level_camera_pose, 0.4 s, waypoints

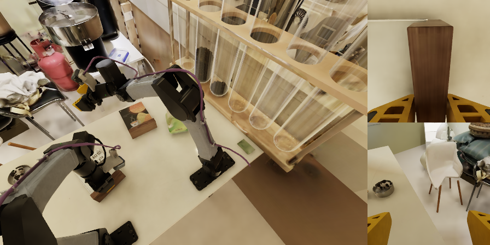R -412 492 453, -97 20 -15, -15 5 99, 69. L -292 660 172, 11 99 -8, 77 -13 -63, 23. Camera 705, 0 83 56, 100 0 0
R397623363403520485485505599069 L427665293511599492577487437023

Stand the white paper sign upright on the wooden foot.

R401618361405523480482511598052 L427660293510599493577488437000
